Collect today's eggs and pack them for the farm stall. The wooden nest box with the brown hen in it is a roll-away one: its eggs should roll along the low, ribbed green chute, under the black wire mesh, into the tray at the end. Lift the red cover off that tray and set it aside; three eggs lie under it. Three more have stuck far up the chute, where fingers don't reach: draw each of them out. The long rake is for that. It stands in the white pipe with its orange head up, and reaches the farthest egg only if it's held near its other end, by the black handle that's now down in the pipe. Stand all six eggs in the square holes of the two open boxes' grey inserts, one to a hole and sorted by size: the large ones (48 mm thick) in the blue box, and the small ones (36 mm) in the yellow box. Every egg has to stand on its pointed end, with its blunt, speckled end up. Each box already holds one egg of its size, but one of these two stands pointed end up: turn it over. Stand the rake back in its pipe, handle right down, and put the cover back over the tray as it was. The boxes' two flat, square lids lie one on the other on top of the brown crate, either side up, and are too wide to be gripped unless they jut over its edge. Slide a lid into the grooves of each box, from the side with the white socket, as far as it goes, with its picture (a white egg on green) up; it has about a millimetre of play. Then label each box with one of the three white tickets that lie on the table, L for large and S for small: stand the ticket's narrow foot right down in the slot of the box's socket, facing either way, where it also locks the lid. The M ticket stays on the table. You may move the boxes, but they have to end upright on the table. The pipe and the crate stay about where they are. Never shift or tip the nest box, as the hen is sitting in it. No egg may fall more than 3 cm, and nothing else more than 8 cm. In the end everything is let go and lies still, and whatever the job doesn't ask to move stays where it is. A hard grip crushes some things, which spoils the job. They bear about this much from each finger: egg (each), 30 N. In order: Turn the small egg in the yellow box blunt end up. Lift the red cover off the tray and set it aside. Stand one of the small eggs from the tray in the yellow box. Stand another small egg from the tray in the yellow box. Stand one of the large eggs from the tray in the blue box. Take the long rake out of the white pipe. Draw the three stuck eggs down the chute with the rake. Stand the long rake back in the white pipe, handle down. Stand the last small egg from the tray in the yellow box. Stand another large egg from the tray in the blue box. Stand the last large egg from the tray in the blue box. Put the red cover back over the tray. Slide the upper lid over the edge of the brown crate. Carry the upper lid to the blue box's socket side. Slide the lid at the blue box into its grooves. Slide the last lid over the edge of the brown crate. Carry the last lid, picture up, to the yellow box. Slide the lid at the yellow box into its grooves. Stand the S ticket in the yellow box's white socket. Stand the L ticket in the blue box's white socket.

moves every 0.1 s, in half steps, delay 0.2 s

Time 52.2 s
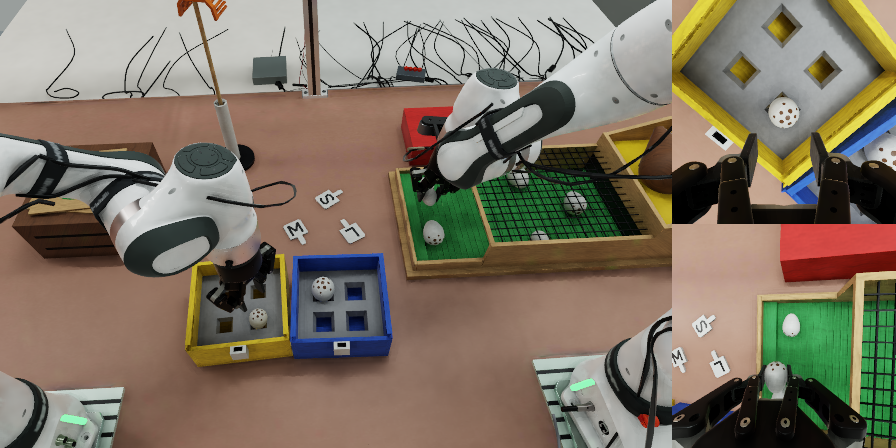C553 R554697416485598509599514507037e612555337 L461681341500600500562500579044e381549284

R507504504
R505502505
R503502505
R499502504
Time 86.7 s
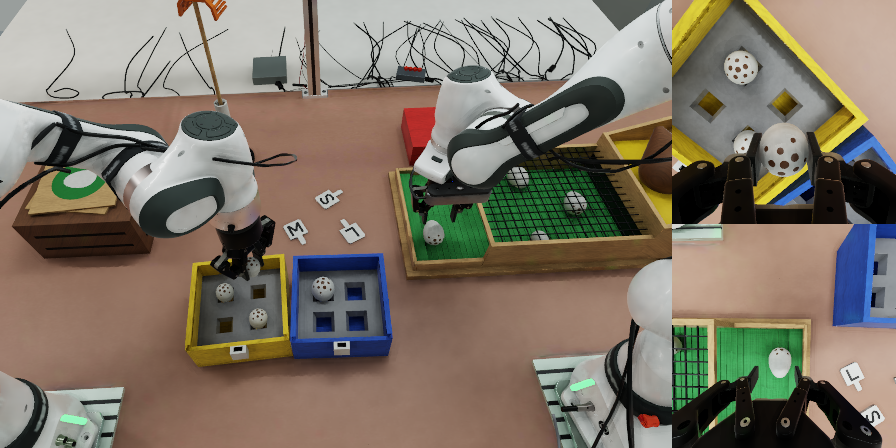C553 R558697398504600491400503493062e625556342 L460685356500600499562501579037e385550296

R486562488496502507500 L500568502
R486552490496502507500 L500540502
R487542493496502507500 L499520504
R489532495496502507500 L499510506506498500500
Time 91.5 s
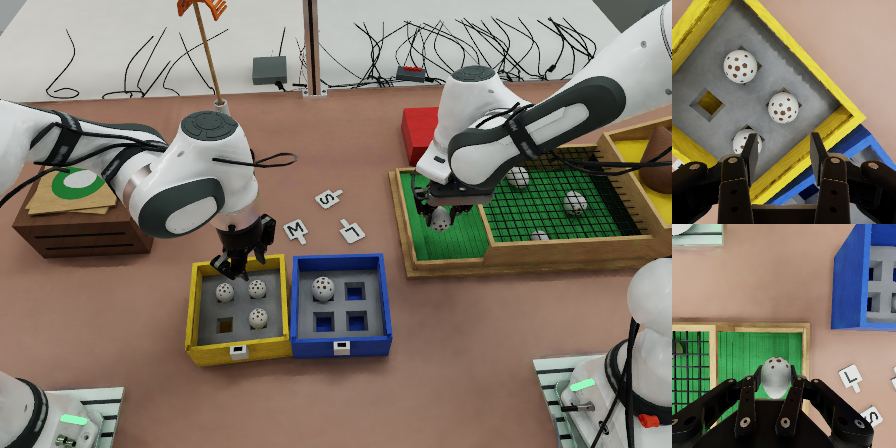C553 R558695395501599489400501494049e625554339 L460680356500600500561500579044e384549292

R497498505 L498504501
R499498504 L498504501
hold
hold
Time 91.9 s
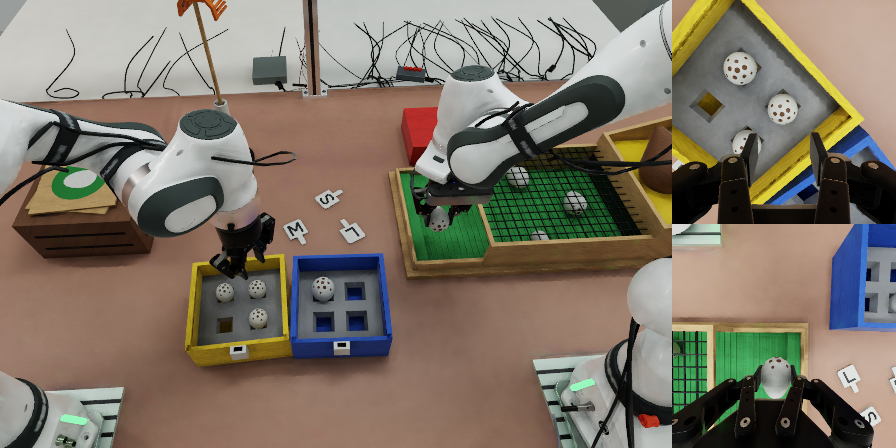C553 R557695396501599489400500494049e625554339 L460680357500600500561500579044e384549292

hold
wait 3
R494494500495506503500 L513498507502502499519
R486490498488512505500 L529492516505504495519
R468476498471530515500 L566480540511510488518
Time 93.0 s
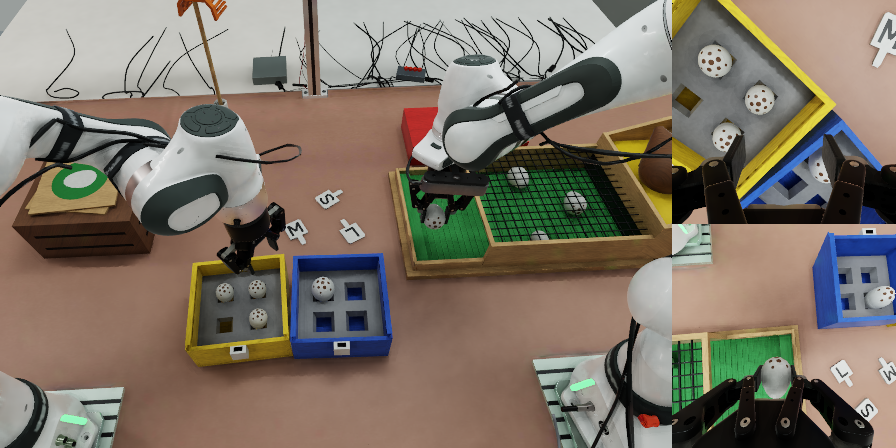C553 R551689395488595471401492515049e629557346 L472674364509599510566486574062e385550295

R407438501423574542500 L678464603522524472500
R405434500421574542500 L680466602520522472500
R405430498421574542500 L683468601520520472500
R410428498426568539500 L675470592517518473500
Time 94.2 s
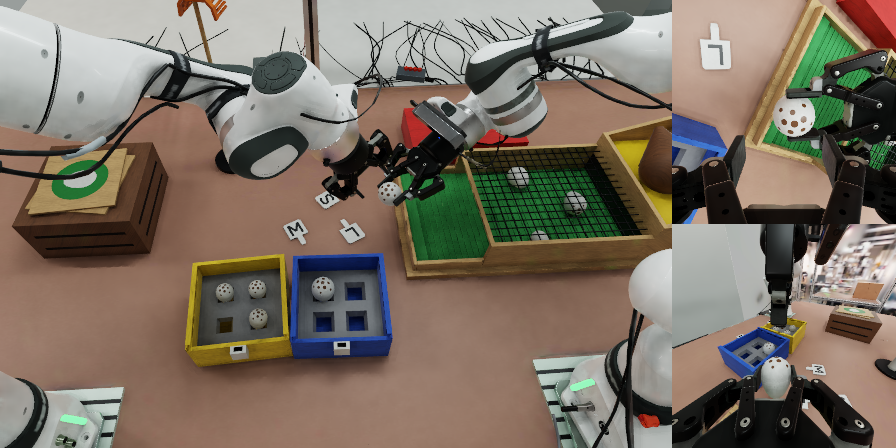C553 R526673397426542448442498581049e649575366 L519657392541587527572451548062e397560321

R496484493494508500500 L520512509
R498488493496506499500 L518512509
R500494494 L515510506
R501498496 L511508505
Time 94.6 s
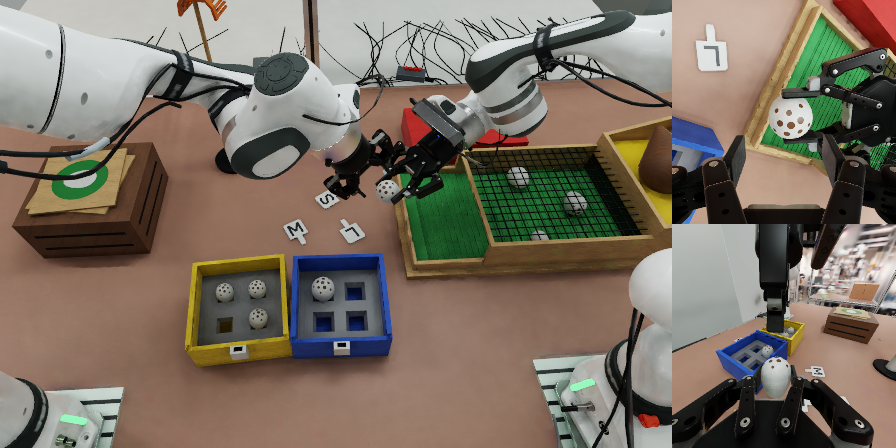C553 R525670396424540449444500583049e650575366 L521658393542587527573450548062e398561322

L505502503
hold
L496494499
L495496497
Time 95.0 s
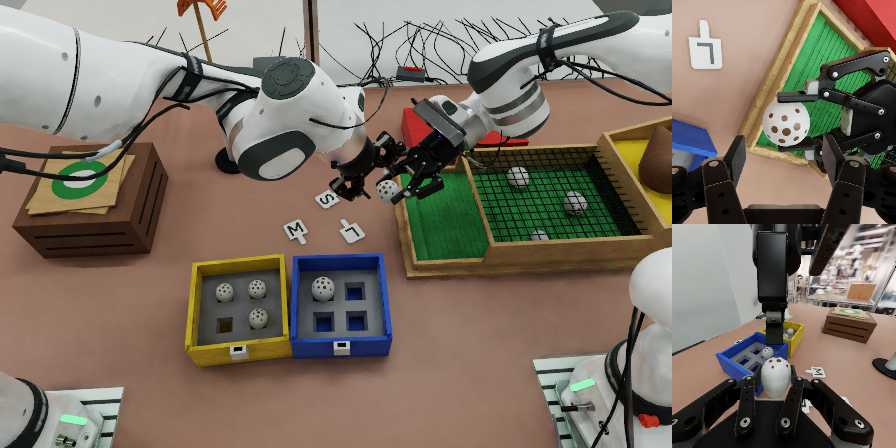C553 R525670396424540449445500583049e651575365 L522660393542587527572450548062e399562323

L495496497
L495498497
L495498497
L495498497
L495498497
L495498497
L498504500
L500510502
L509524506500500502500
L515540512
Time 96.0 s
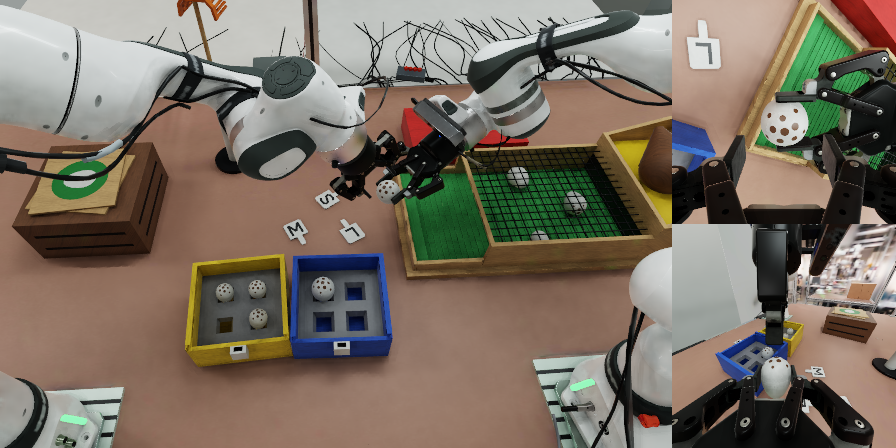C553 R525670396424541449445500583049e650574365 L523659393542587527572450548062e400562324

L525554517
L536566522498500501500
L542564523
L544560524
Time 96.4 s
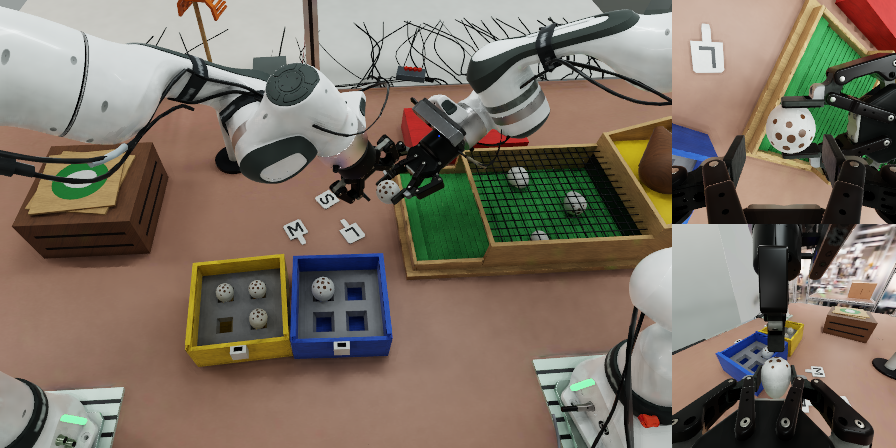C553 R525670396424541449444500583049e650574365 L522664394540587528573451548062e402564325

L538548522
L532536521
L525528517
L521522514
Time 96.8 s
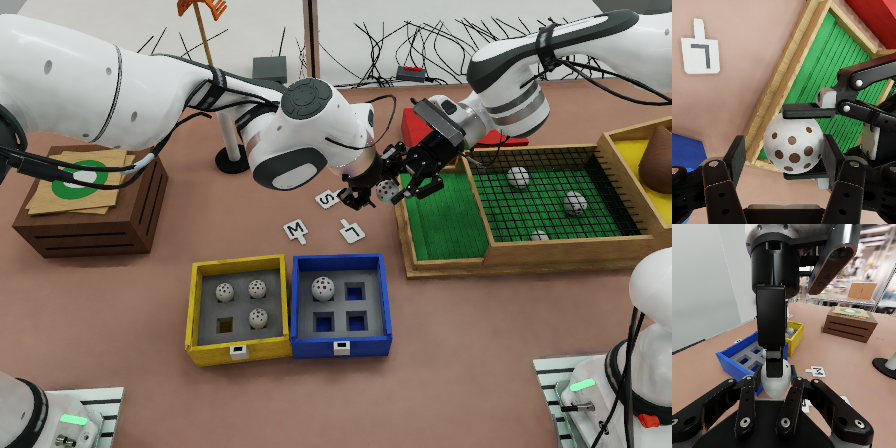C553 R525670396424541449445500583049e650574365 L526671396540587528573452548062e406568328

L518516511
L516512510
L516510510
L514512510
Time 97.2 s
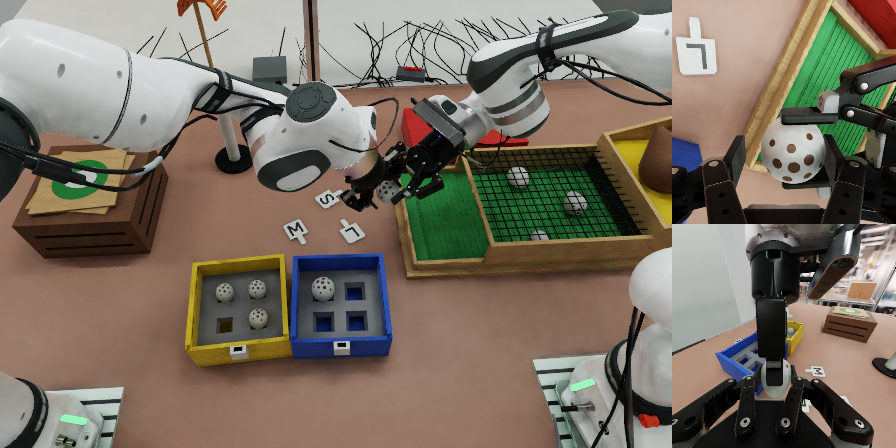C553 R525670396424541449445500583049e650574365 L527672396540588528573452548062e407569329

L514512510
L513512507
L511510507
L507506504
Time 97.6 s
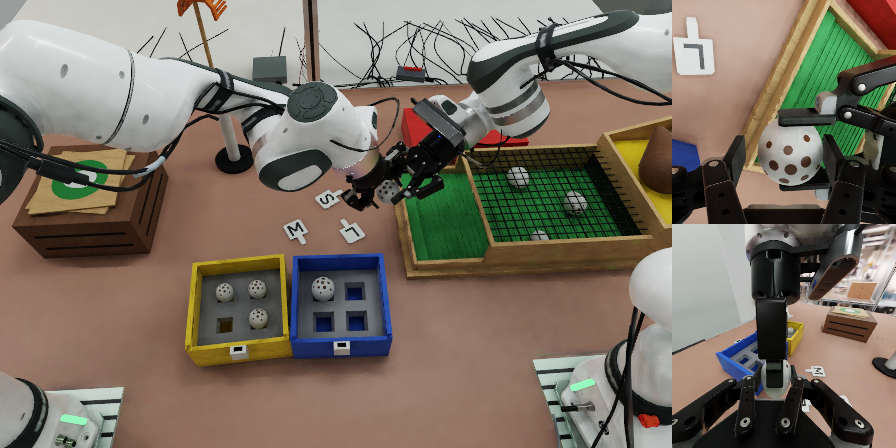C553 R525671396424541449445500583049e650574365 L528673397540587527573451549062e407570330

hold
hold
L496494499500500500486
L496496499500500500486
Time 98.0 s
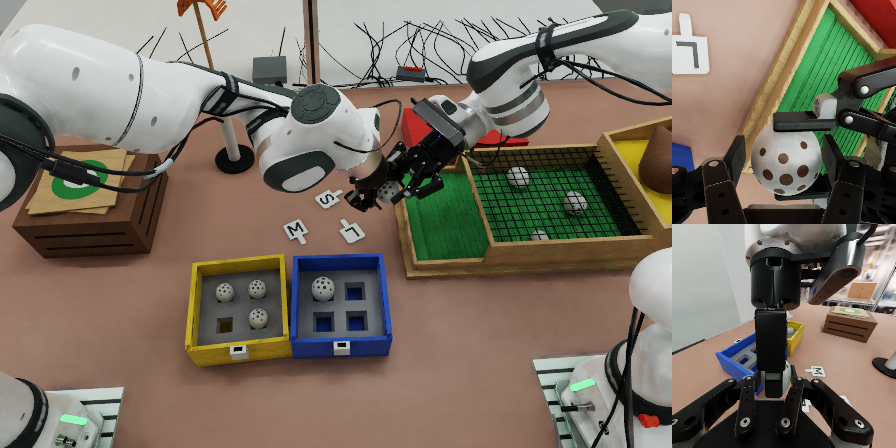C553 R525670396424541450445500583049e650574365 L529674398541587527572451549062e408571331

L495496497500500502486
L495496497
L495498497
L495498497
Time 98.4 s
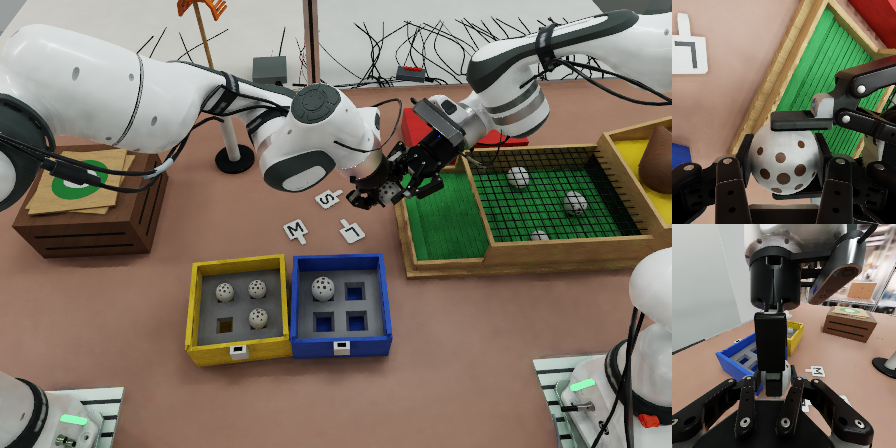C553 R525670396424541449445500583049e650574365 L529673398541587527572451549049e408571331

L495498497
L495498497
L495498497
L495498497
L495498497
L495498497
L497500497
hold
R502504500
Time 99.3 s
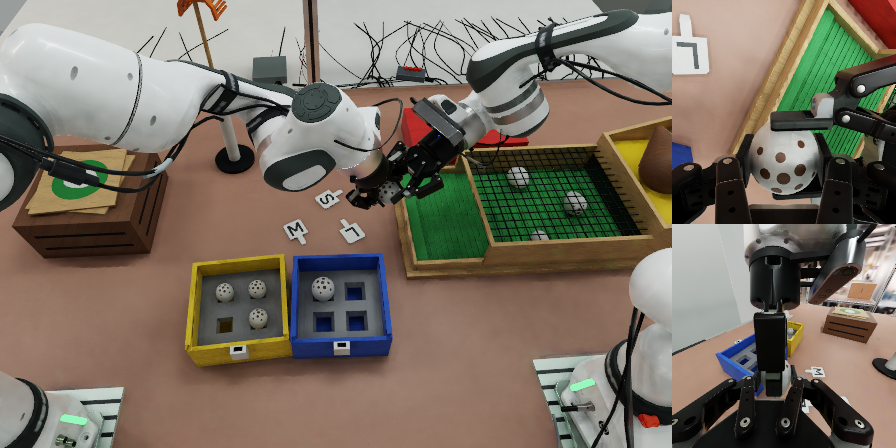C553 R525670396424541449444500583049e650574365 L529673398540587527573452549049e408571331

R502504500
R502504500
R502504500
R502502500
R502502500
R502502500
R502502500
R502502500
R502502500500500500514
R502502500500500500514
R502502500500500500513
L502496500
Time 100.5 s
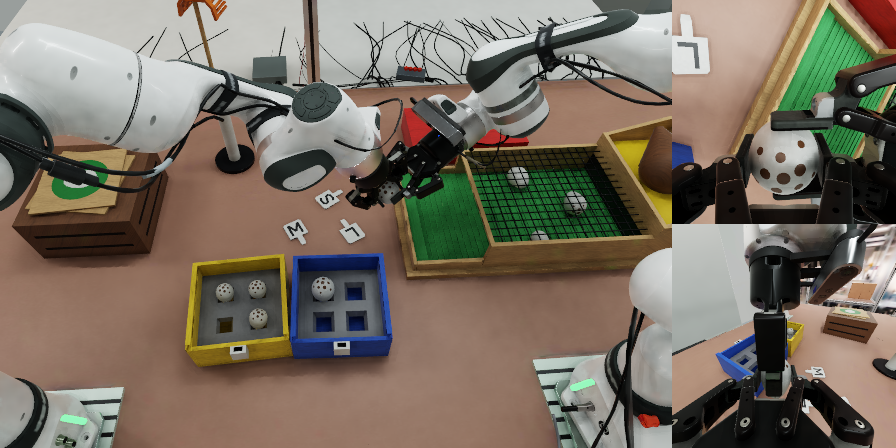C553 R525670396424541449445501583062e650574365 L528674398539588527573453549049e408571331

R497498497 L504492501
R497498497 L503492503
R497498497 L504494501
R497498497 L504498501
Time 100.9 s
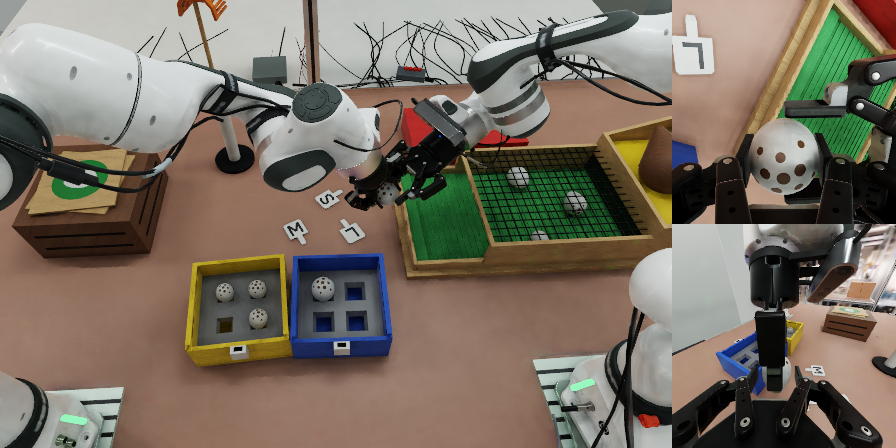C553 R526671396424541449445501583063e650574365 L528674397539588527573453549049e408571331

R497498497
R497498497
hold
hold
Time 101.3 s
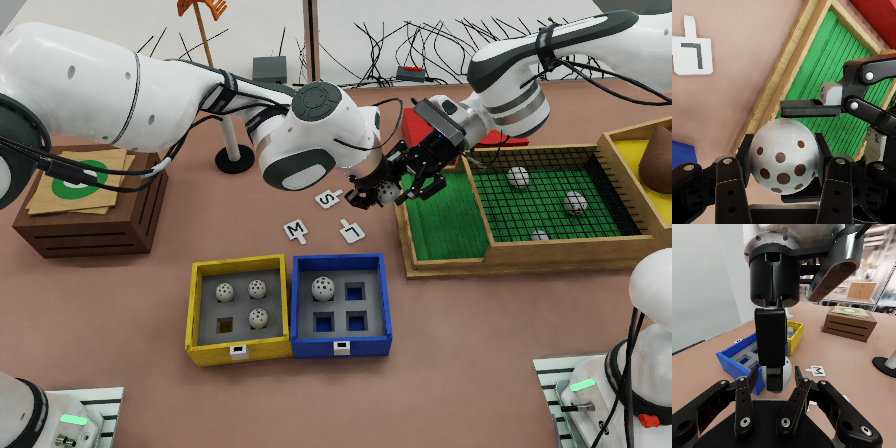C553 R525671396424541449445501583063e650574365 L528673397540588527573452549049e408571330

hold
hold
R511496507 L496492499
R519490513 L491482496
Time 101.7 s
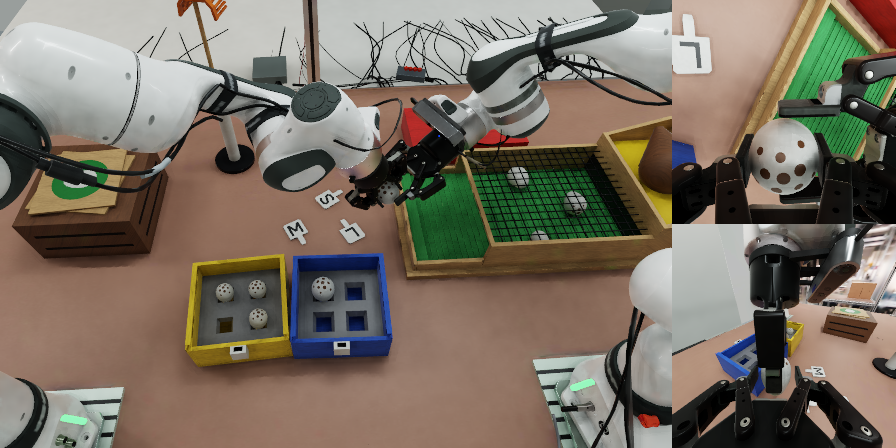C553 R525670396424541449444500583063e650574365 L529673397540588527573452549049e407570330

R539480524 L478468480498498501500
R555472537 L466456464495498505500
R558470538 L448468431487492517500
R553474534 L434486405480486528500
R536482522 L429518374472480538500
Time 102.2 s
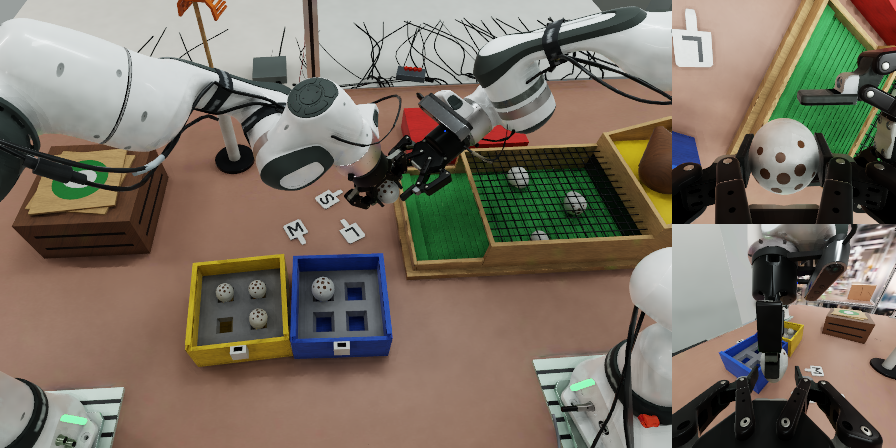C553 R530668400424539449444500583063e652574364 L527669394539589525573454551049e406568327

R520490509 L430544354466472545500
R504490507501508490482 L436558354466470545500
R496488509500516485482 L447562362466470543500
R479480526495536478484 L460548399475476533500
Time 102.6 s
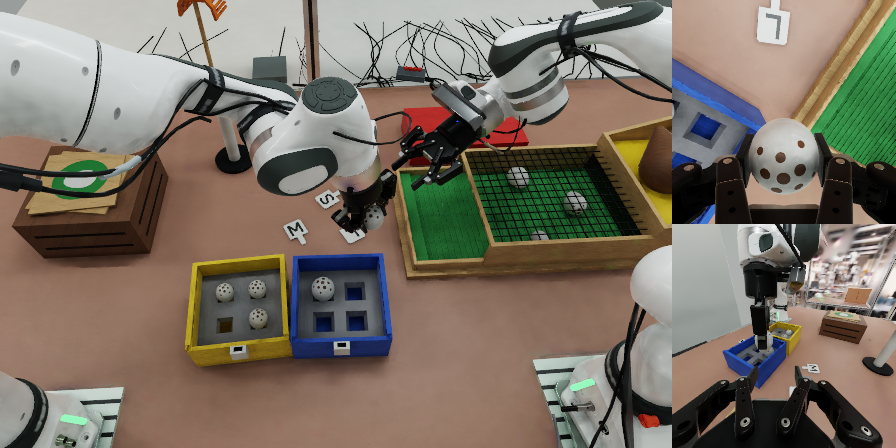C553 R534666402423538449445499583061e654574363 L516674373517598512574480564049e405564321

R466472537493554471500 L472536431481480524500
R458470543490570460500 L488522468488486514500
R456472544487580453500 L497516489494490509500
R457476547487586447500 L504510499497492505500
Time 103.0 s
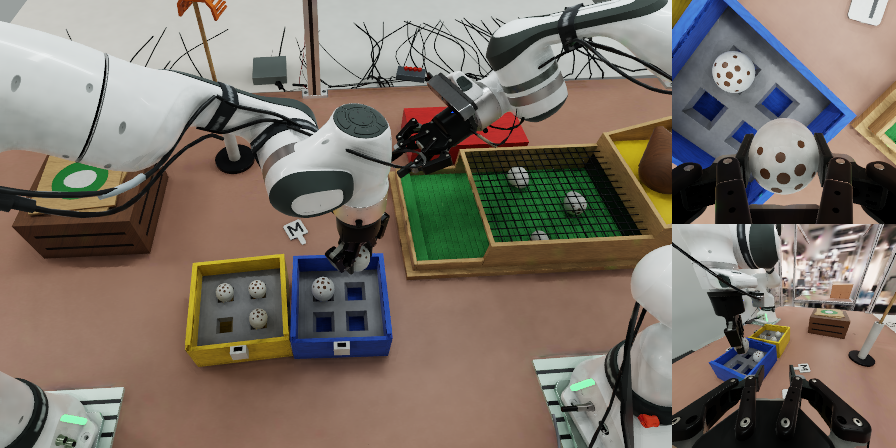C553 R526659409416541464463507593045e651569358 L510680358502600501571498571049e407563319

R460482550485588445500 L506508501497492503500
R463482555485588445500 L508506502497492503500
R464480559487588447500 L510506502499494504500
R477482548493566463500 L511504505
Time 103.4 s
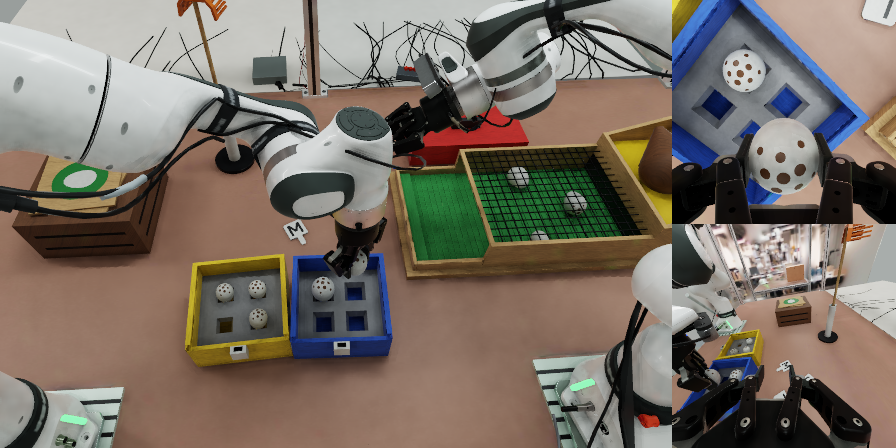C553 R516654416418557494507520598045e638558345 L509681358501600500570499572049e407564319

R479472548495558470500 L511502505
R489470551497548479500 L511502505
R491470558495548480500 L507502504
R484466554496548484500
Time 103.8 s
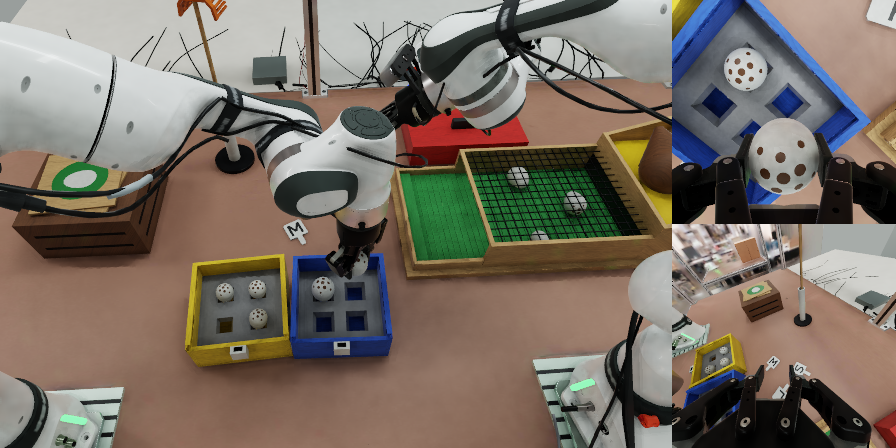C553 R510652420433573515542519589045e623553336 L511681358500600499568501573049e408565320

R479464550494548484500
R474460547496550484500 L495498503
R471456542495546486500 L495498503
R474454547498552485500 L495498503
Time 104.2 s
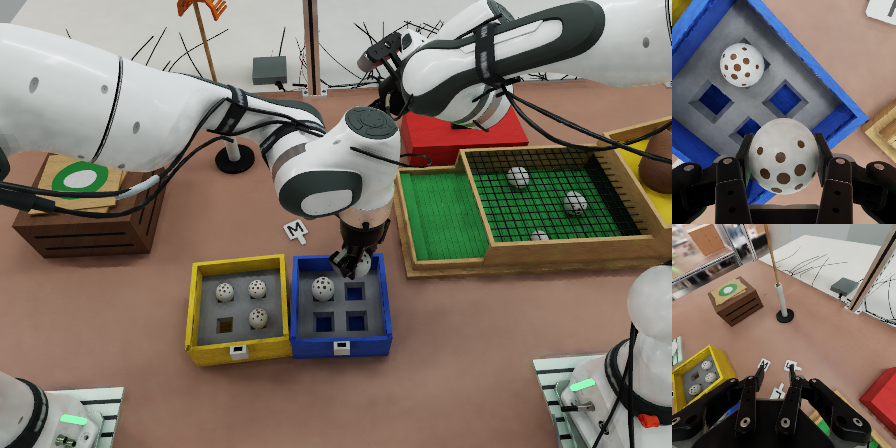C553 R507650425444579524559518579045e619553335 L511681358500600499568501573049e409565321

R468452543494554482500 L496498501
R474456547494552482500 L496498501
R461450556491564479500 L496498499
R451452564489568477500 L496498499
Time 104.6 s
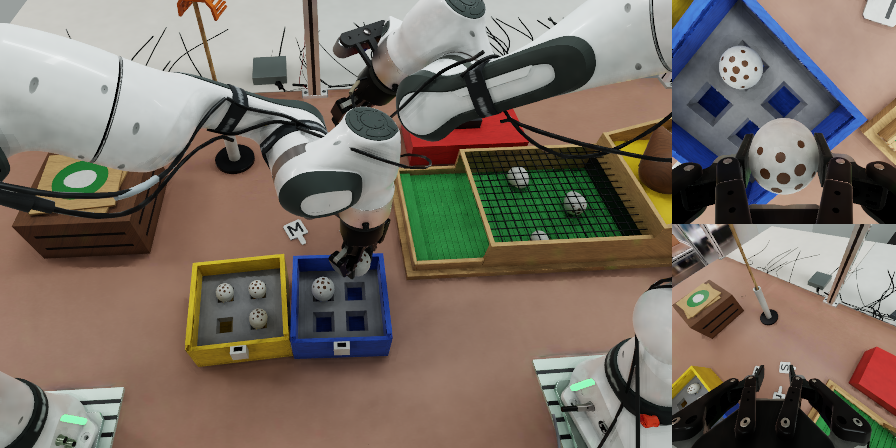C553 R503646429460585534578511562045e614555336 L511681358499600500568501573049e409565321

R439454569489572477500 L496498499
R438468565492558483500 L496498499
R443482560493544488500 L496498499
R460496550495528495500 L496498499
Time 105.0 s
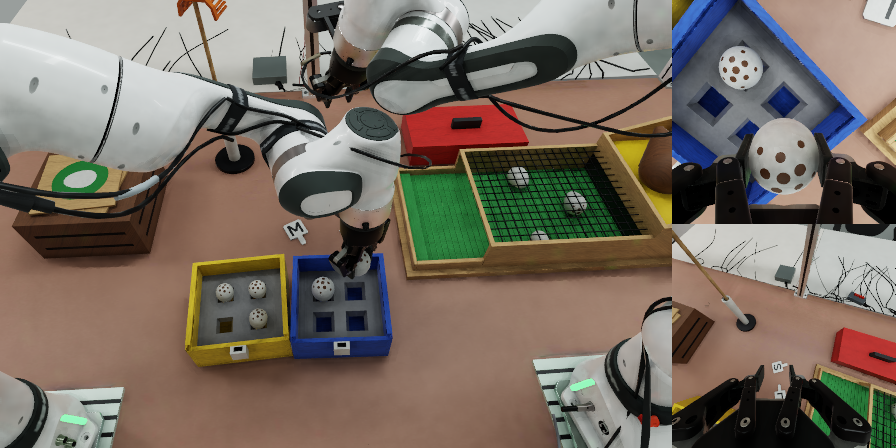C553 R498638435488591540595500530045e606560341 L511681358499600500568501573049e409565321

R477502540499518498500 L496498499
R489500528500510500500 L496498499
R495496519502508500500 L496498499
R497492512502506500500 L496498499
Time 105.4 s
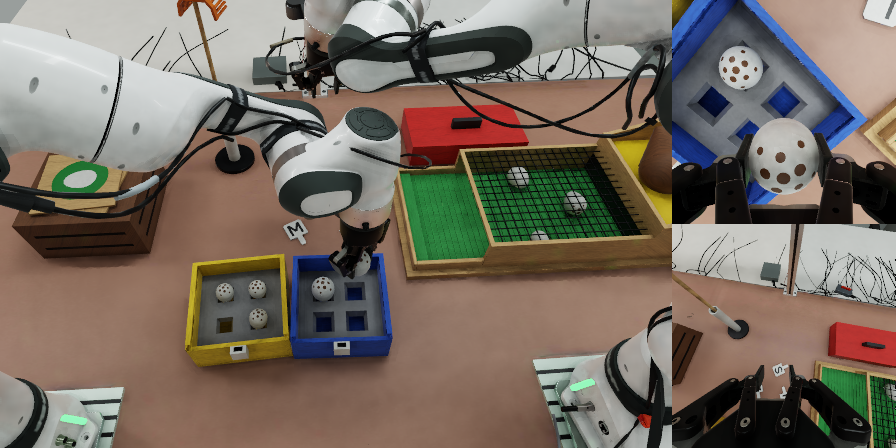C553 R494639439492592538597499523045e600565347 L511681358499600500568501573049e409565321

R496490509502506500500 L496498499
R496494507 L496498499
R497498505 L496498499
R497502503
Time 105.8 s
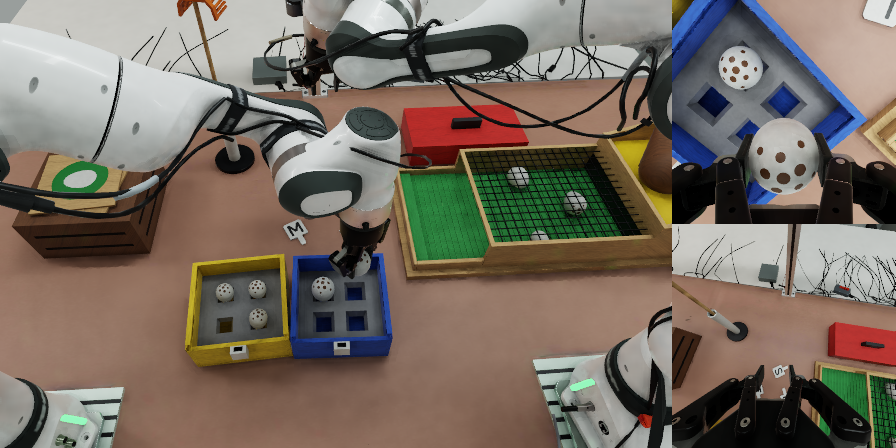C553 R494637440493592539598499521045e599565347 L511681358499600500568500573049e409565321

R497504503
hold
hold
hold
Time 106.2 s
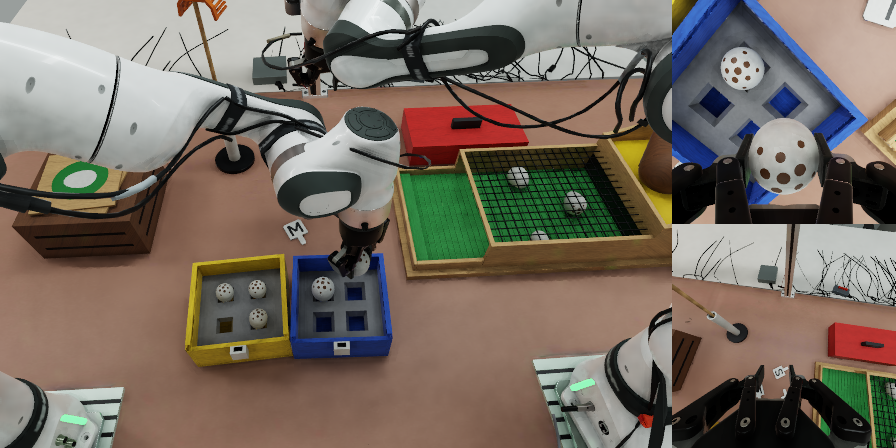C553 R493638440493592539598499520045e598566348 L511681358499600500568500573049e408565320

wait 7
L502512500
L502524500
L502552500
L506576501
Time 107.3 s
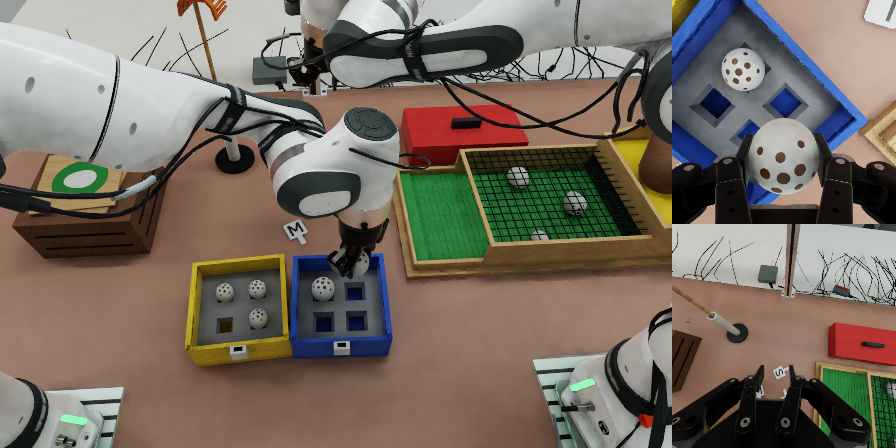C553 R493638440493592539598499520045e598566348 L510682358499600500568501573049e409565321

L510594501
L515604498
L517590498
L519570499
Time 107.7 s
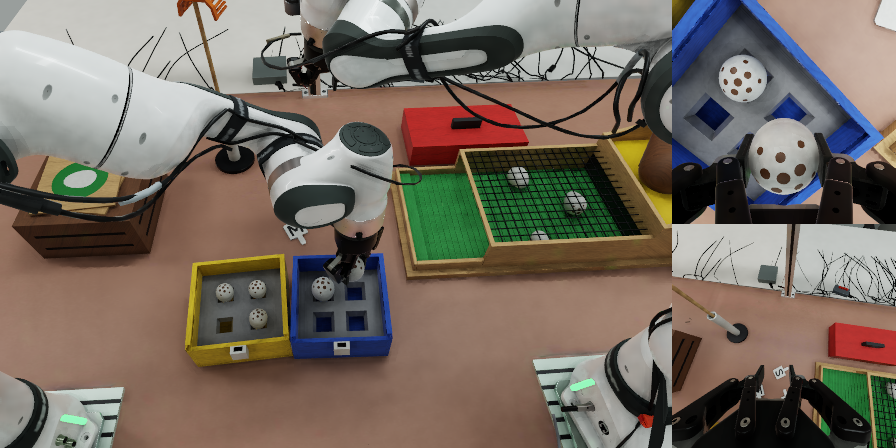C553 R493638440493592539598499520045e598566348 L508691358499600501568500573049e410567322

L518544501
L518524503
L518514503
L518514503
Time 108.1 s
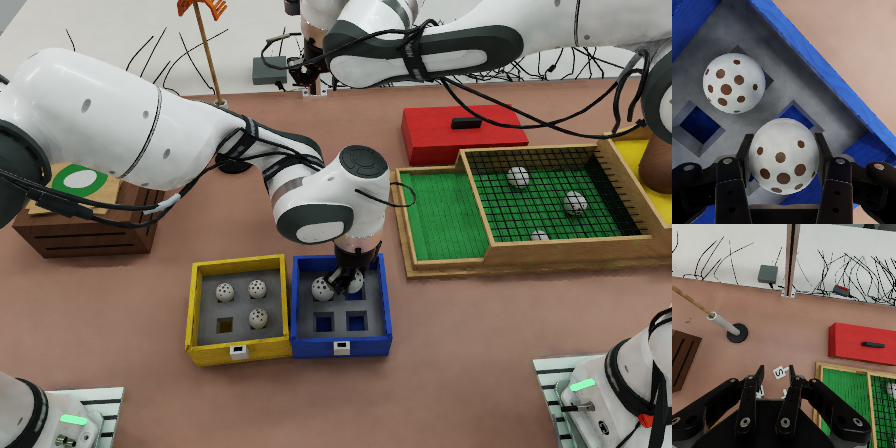C553 R493638440493592539598499520045e598566348 L508698358498600500568501573049e413570325

L516520502
L514524502
L514528503
L512530503
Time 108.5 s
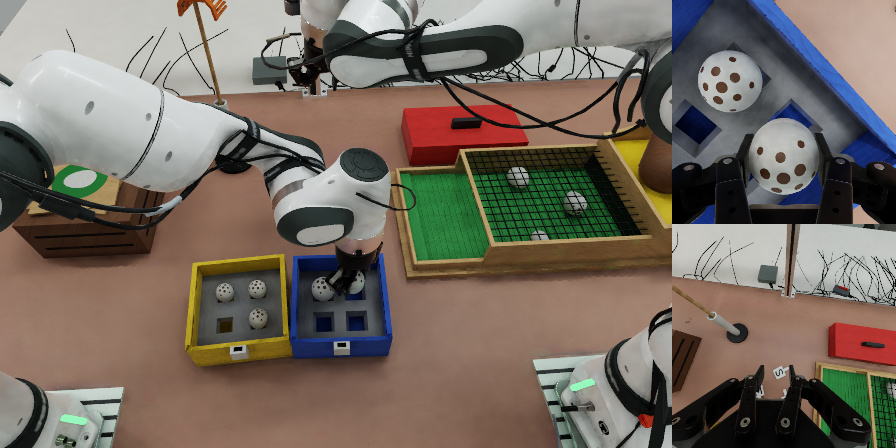C553 R493638440493592539598499520045e598566348 L509699358499600501568500573049e413571325

L512528503
L514528503
L514522503
L514520503
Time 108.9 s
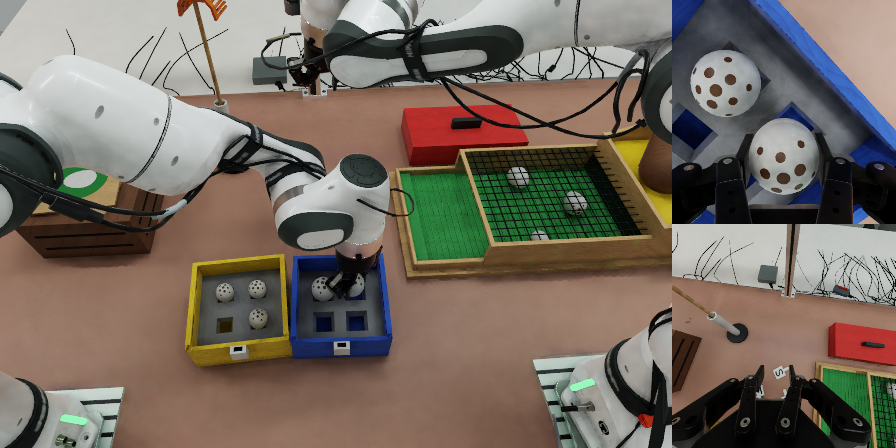C553 R493638440493592539598499520045e598566348 L509703358499600500568500573049e414572326

L513514505
L511510505
L511508505
L512508503
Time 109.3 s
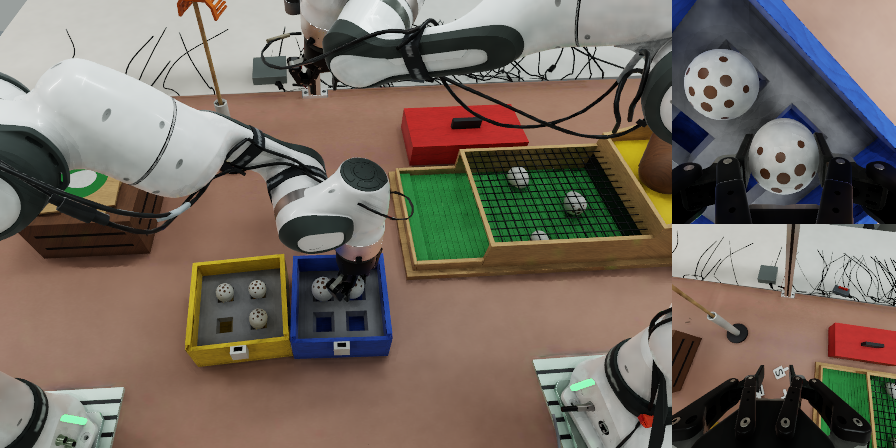C553 R493637440493592539598499520045e598566348 L509704358499600500568500573049e415573326

L512508503
L510508502
L508508502498500500508
L504504501498500500508
L502502500498500500508
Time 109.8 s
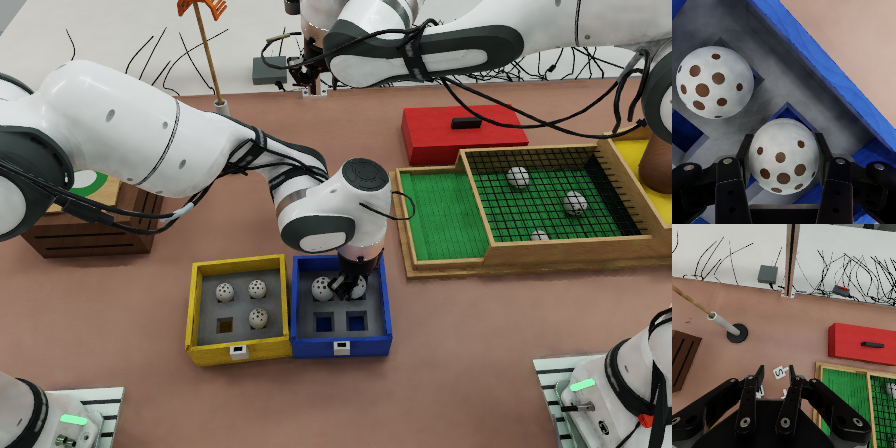C553 R493637440493592539598499520045e598566348 L511705358499600500568500573052e416574327

hold
hold
L497500497
L497500497
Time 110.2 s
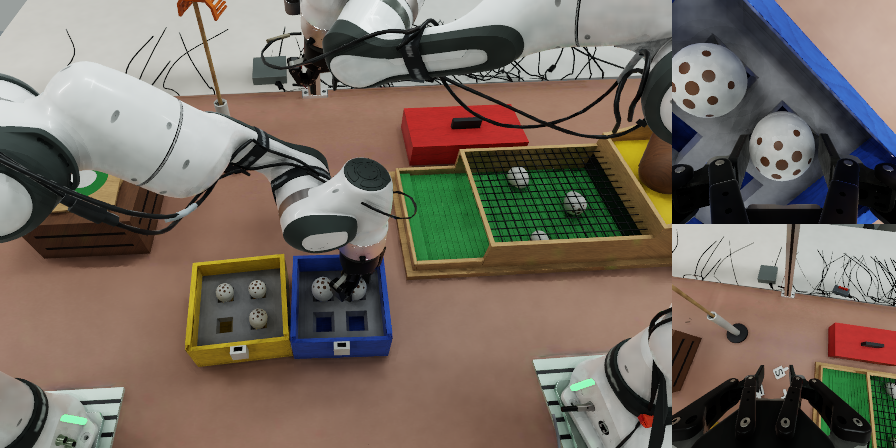C553 R494638440493592539598499520045e598566348 L511705359499600500568501573057e416574327

L497500497
L497500497
L497500497
L497500497
L497500497
L497500497
L497500497
L497500497
L497500497
L497500497
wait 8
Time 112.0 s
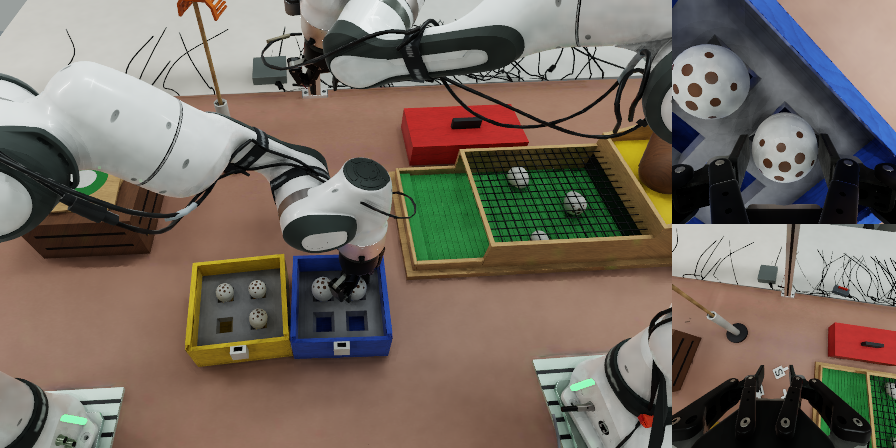C553 R494638440493592539598499520045e598566348 L511705358500600499568501573057e415574327

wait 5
L500494502
L500490502
L500468502
L500448502
L492412506502498499500
L486382513503496497500
L460372535502490486493
L432376555502484478493
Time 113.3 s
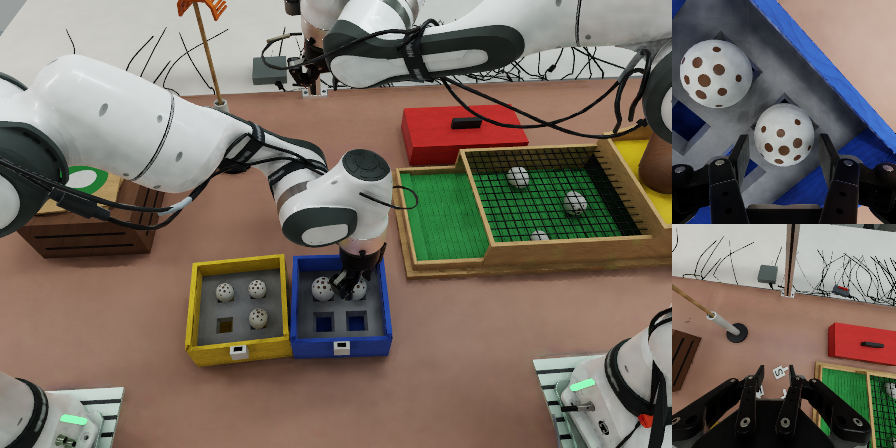C553 R494638440493592539598499520045e598566348 L512697358501600498567501574057e412570325

L389402585500476467493
L361428609499468456500
L341446622500464451500
L333456627501460449500
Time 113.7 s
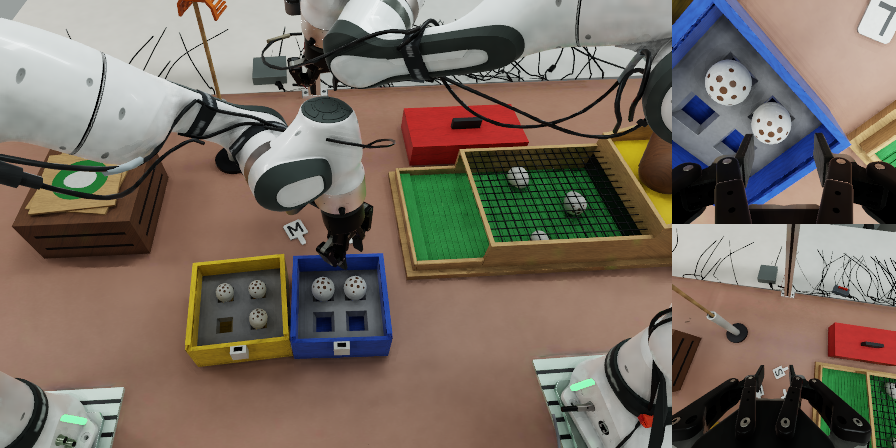C553 R494638440493592539598499520045e598566348 L503681369519598495559493581050e400561321

L339458620502460451500
L387466578504472468500
L397460579503472466500
L400452590500468459500
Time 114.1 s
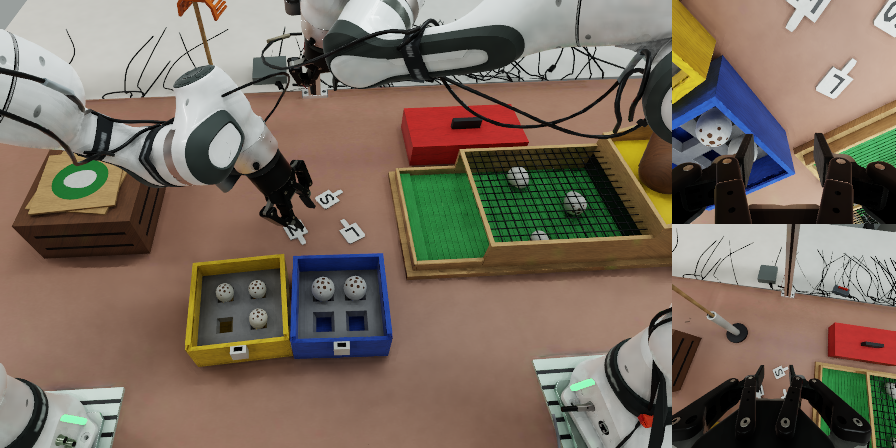C553 R494638440493592539598499520045e598566348 L478676390548588499536482591050e386554316

L383446610498464450500
L363444624497464448500
L358442629495464447500
L361440630494464445500
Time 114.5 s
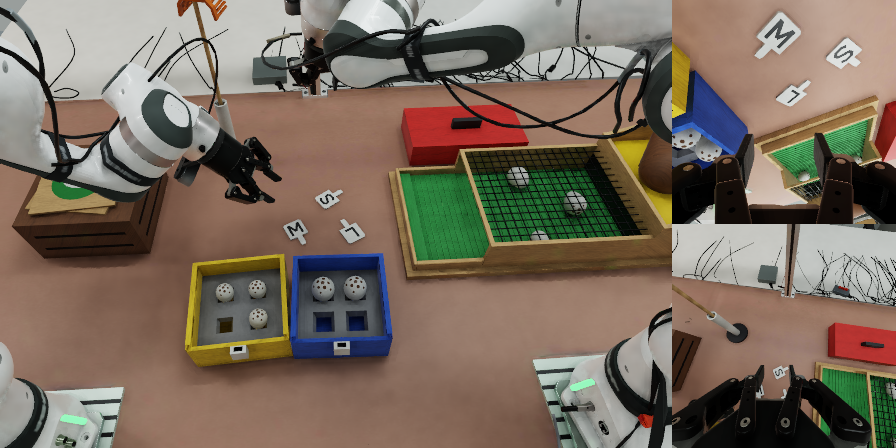C553 R494638440493592539598499520045e598566348 L459670407569572509512477596050e379553315

L369436632494464443500
L376438637495462441500
L378446644495462441500
L377456650493464440500
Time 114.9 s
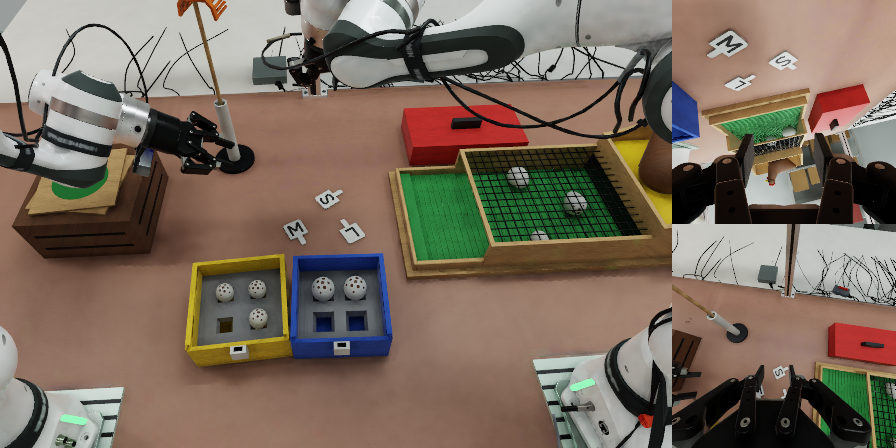C553 R494638440493592539598499520045e598566348 L439662423582553521489479597050e372553318

L376462654493466438500
L388468653492468442500
L402474648494470445500
L446484631494476457500
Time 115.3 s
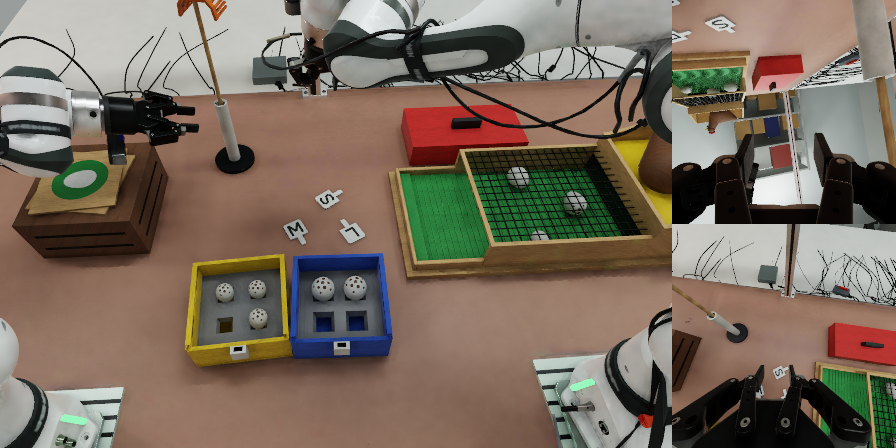C553 R494638440493592539598499520045e598566348 L418654442589527538464490593050e363558326

L484492611494484467500
L518498581495492480500
L537500559495498488500
L533502539494500492500
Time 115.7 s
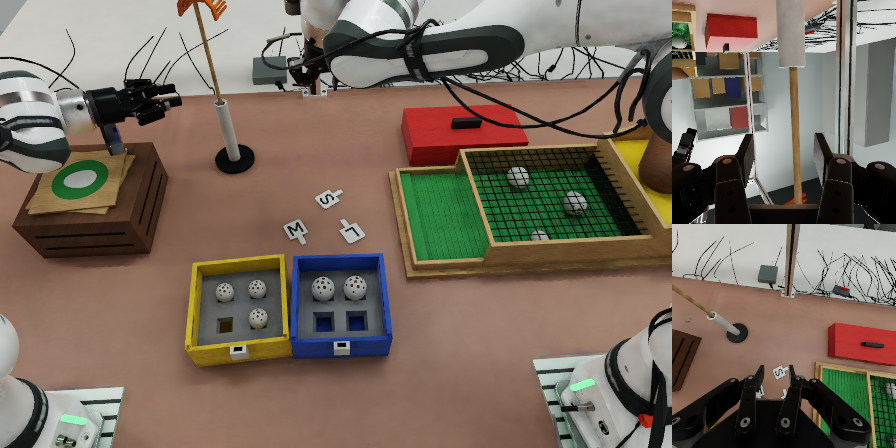C553 R494638440493592539598499520045e598566348 L411652458587511548452497588050e356564336

L524504527493500496500
L513506522492500498500
L508508518494500500500
L506508518494500500500
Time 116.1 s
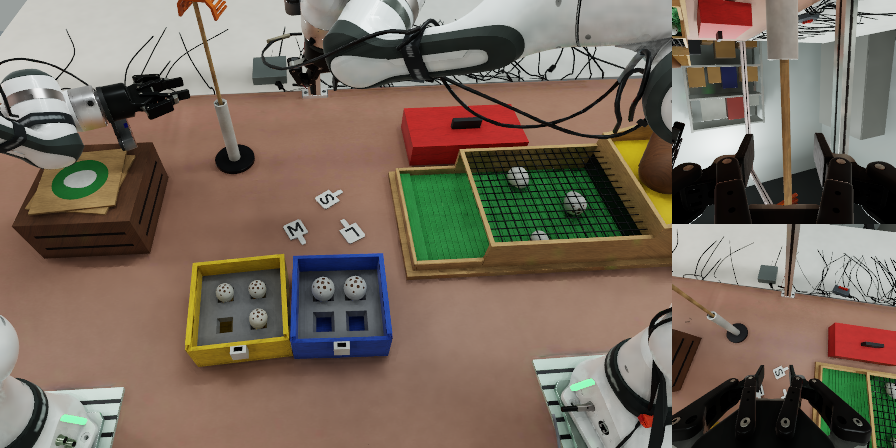C553 R494638440493592539598499520045e598566348 L414651460588508548452498588050e356566338

L506510518494500500500
L507510514
L506510510
L503508505
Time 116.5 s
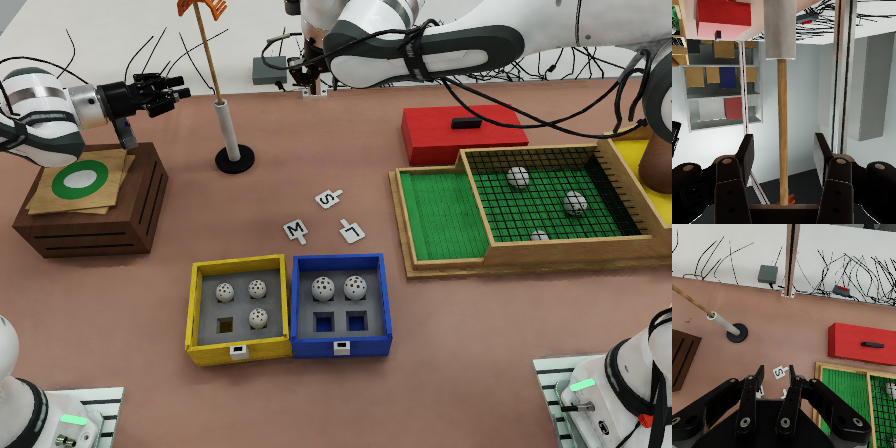C553 R494638440493592539598499520045e598566348 L415651462587509548452500588050e356567339

L498504501
hold
L497500497
L499498496
